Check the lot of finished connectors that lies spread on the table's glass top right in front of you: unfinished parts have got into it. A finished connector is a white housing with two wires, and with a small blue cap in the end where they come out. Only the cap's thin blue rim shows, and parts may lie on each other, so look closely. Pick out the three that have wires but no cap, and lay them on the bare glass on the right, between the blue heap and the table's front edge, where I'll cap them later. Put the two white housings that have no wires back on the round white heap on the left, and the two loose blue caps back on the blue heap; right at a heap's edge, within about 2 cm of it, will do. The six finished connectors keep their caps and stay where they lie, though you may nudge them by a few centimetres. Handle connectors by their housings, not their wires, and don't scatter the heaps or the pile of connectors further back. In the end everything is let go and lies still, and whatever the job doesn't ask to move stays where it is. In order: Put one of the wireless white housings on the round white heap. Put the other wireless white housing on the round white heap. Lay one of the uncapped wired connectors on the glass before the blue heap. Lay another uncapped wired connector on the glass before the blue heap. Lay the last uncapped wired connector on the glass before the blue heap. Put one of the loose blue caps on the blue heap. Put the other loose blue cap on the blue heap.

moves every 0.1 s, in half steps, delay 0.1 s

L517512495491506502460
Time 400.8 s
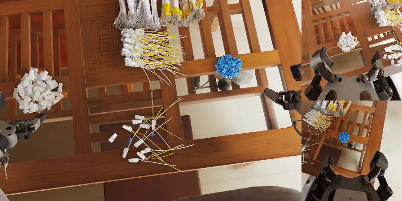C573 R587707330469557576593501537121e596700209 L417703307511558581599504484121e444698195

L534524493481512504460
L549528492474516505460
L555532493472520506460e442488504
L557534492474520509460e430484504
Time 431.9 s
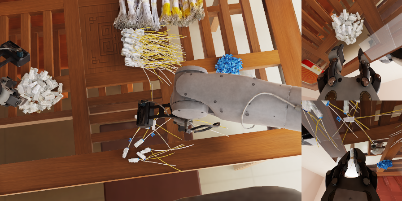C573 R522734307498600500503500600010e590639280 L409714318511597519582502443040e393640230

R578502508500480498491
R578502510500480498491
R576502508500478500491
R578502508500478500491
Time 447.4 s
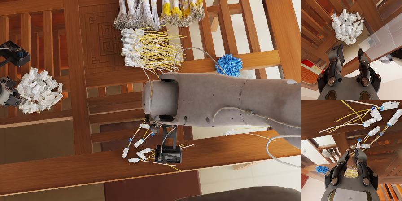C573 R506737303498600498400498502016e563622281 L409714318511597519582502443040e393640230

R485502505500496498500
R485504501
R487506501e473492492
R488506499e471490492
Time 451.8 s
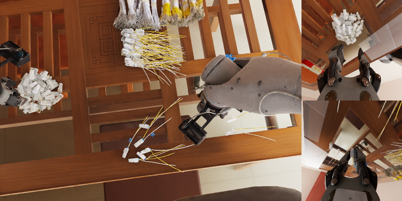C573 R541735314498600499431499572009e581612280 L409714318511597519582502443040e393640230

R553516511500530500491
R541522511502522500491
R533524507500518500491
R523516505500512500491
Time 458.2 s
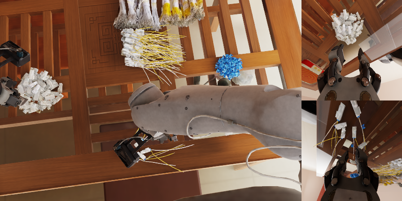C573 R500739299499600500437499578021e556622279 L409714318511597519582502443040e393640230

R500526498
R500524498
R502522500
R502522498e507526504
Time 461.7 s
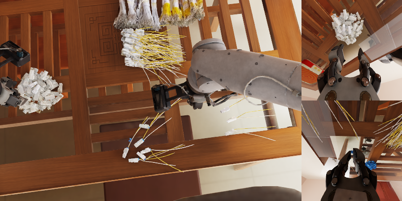C573 R528733323490600499487500599006e582623282 L409714318511597519582502443040e393640230

R559502547501536504494
R559504547499536504494e540524494
R559504549501538504494e538526494
R556502547501538506494
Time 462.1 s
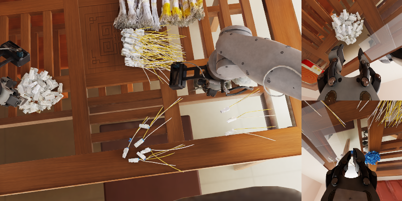C573 R540733333487599503513499599006e589625281 L409714318511597519582502443040e393640230

R556502547501536504494
R557502549503538505494
R556502547501536504494
R537502528502522502494
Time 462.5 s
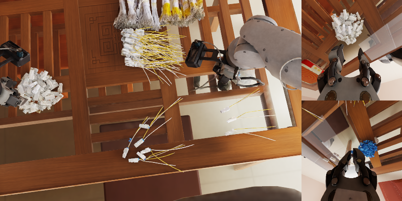C573 R551733342485599507538499592006e594629280 L409714318511597519582502443040e393640230

R530506525502518502494e513518497
R528508524501518504494
R533508525502520502494
R521506517500514502494
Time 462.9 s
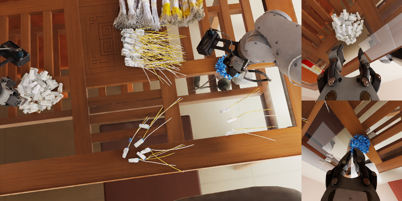C573 R557734348484598510551499586006e596632279 L409714318511597519582502443040e393640230

R514512511500508500494
R510516508500506500494
R505516505
R503514505500502502494
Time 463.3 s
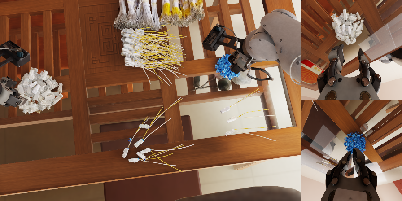C573 R561737350485598511556499583006e596634279 L409714318511597519582502443040e393640230

R501512504502502502494
R501512504
R505512505500504500494
R503510505
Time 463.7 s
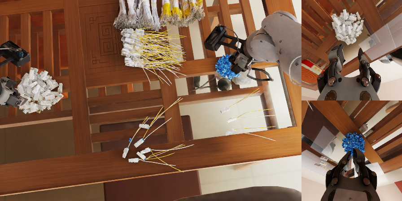C573 R562739351484598512558499582006e595636279 L409714318511597519582502443040e393640230

R498506502500500500516
R496502499500500500516
R498500500500500500512
hold
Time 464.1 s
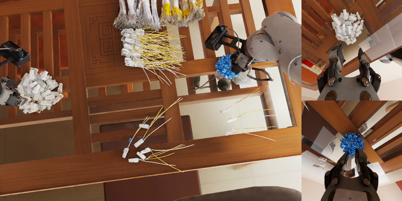C573 R563740352484598512558499581019e595637280 L409714318511597519582502443040e393640230

hold
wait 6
R493482496
R488464491
R473460482500496500500
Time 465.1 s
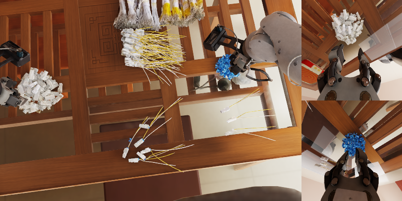C573 R561738351484598512558499581020e595636280 L409714318511597519582502443040e393640230

R461468471498494498500
R450484465498494498500
R446494464498494498500
R443500459497492497500
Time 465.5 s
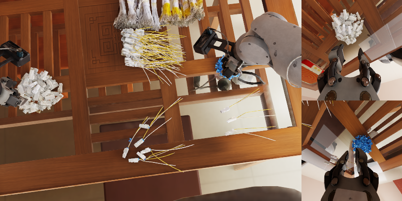C573 R553733345486598511556499583020e596631279 L409714318511597519582502443040e393640230

R443500459497490497500e491504502
R445500460499492496500e491508502
R441502459498494498500
R442504457497492497500
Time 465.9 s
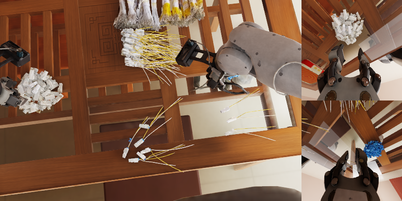C573 R542733337488599509551499586020e594630280 L409714318511597519582502443040e393640230

R443502459497490497500
R443502459498490498500
R443502459498492498500
R443502459498492498500
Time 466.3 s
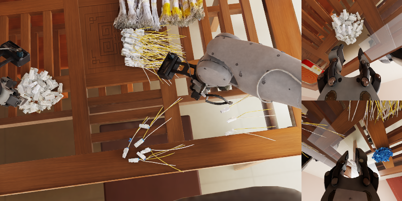C573 R531734329490599506546499589020e589630281 L409714318511597519582502443040e393640230

R443502459499492496500e472514504
R444504457497492495500e471518504
R440504457497492497500
R443504459498492498500
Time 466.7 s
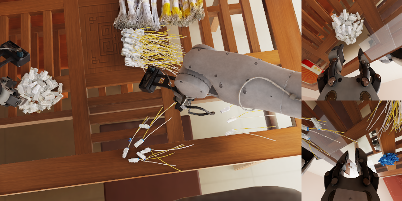C573 R520734321493600504541499591020e583632282 L409714318511597519582502443040e393640230

R444504457498492498500
R444504457498492498500
R442502457499492496500
R443502459499492496500
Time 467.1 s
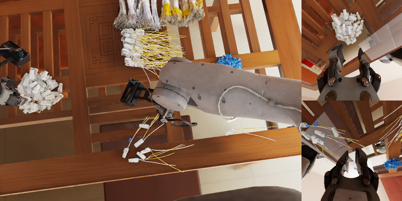C573 R508735312495600503537499593020e575633282 L409714318511597519582502443040e393640230

R443502461498492498500e458522497
R443504461498492498500e458524495
R443506459497494497500
R464504476
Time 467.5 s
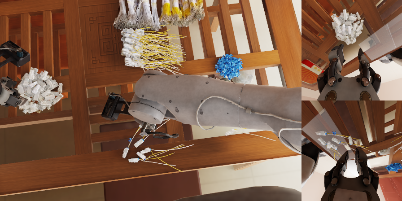C573 R497735304497600502531499595020e566636282 L409714318511597519582502443040e393640230

R470504479
R472506480500498498500
R468506477
R479506485
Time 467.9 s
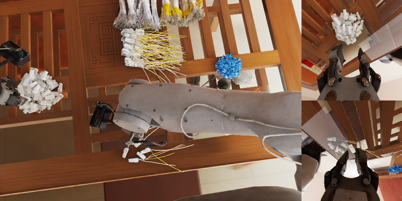C573 R491736299498600501529499596020e560638280 L409714318511597519582502443040e393640230

R484506490
R486506491
R486506491
R488506491
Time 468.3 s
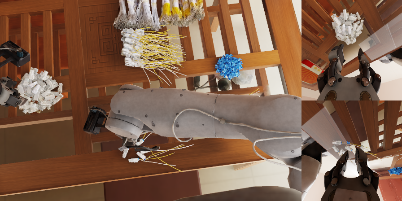C573 R487737297499600501529499596020e556639280 L409714318511597519582502443040e393640230

R489506494
R489506494
R489504494
R493504496
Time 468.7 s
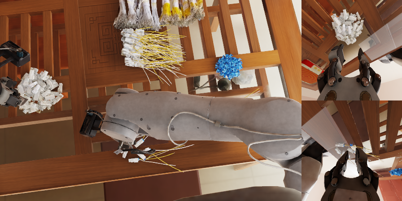C573 R485738295499600501529499596020e554640279 L409714318511597519582502443040e393640230

R496502499
hold
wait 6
R500512500500506500500
R500526500500514500500
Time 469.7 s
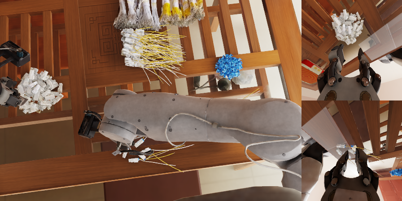C573 R484738295499600501530499595020e553641278 L409714318511597519582502443040e393640230

R500528498500512500500
R500526498500506500500
R498522498
R500522500
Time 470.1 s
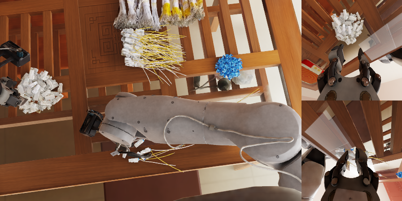C573 R484743295499600501536499593020e552644278 L409714318511597519582502443040e393640230

R500514500
R500508500
R500504502500500500479e502512498
R500502502500500500479e502512498
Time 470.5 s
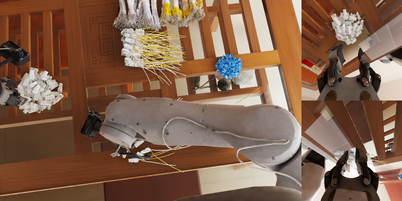C573 R484746295499600502537499593015e552645277 L409714318511597519582502443040e393640230

R500500498498500500490
R504500501500500500493
R502500502500500500493
R502500502500500500493
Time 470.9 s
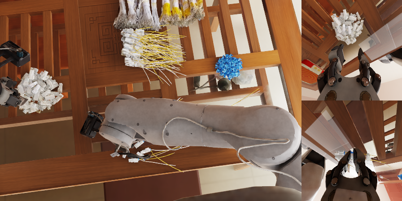C573 R484746295499600501537499593007e552646277 L409714318511597519582502443040e393640230

R502484502
R500470500
R500456502
R500452502
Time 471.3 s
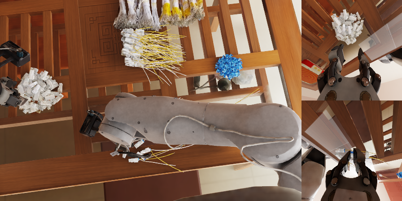C573 R484742295499600501537499593007e553645278 L409714318511597519582502443040e393640230

R500470502
R500490502
hold
hold
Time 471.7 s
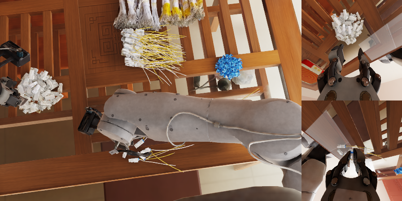C573 R484737295499600501536499593007e555641279 L409714318511597519582502443040e393640230

R516488512
R530478523
R544476536502504500493
R551480539502506502493
R556488545501508504493
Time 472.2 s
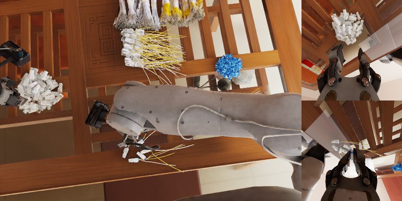C573 R490734299499600502538499593007e560639280 L409714318511597519582502443040e393640230

R558494547503510505493
R558498545503510505493
R558500543501508504493
R560502545501508504493
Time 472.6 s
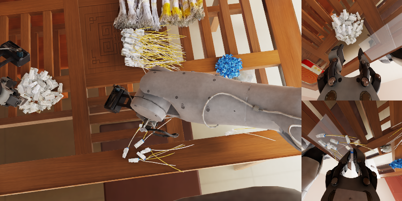C573 R501733308495600503543499590007e571637282 L409714318511597519582502443040e393640230

R560502545503510505493e556510497
R560500545503510505493e554512497
R557500539501510504493
R556502543503510505493
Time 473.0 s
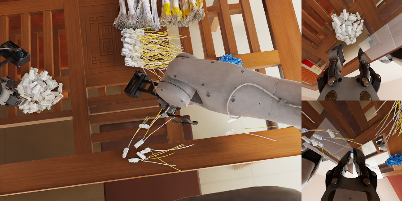C573 R513733317493600505549499587007e582638282 L409714318511597519582502443040e393640230

R556500543503510505493
R560500545502510502493
R559500547503510503493
R559500547503510505493e539512490
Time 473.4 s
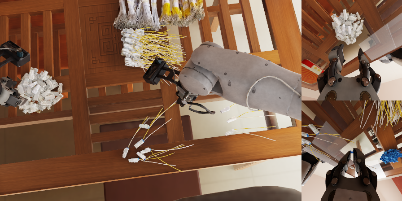C573 R524733325490599507554499584007e589638281 L409714318511597519582502443040e393640230

R560502545503510505493e539514490
R560502543503512505493
R558502543503510503493
R560500545503510503493
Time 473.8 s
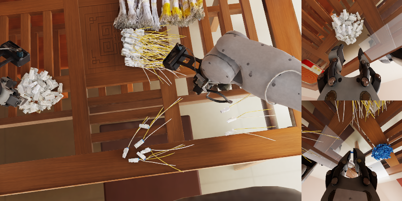C573 R536733334488599510559499580007e596640279 L409714318511597519582502443040e393640230

R558502545503510505493
R560502545503510505493
R558502543503510503493
R535500526502506502493
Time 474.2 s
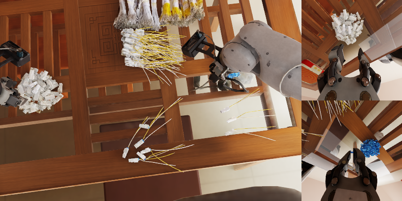C573 R547734343485598513564499577007e600640277 L409714318511597519582502443040e393640230

R530504521502506502493e508516493
R530508523502506502493e505518495
R534510524502506502493
R523506517
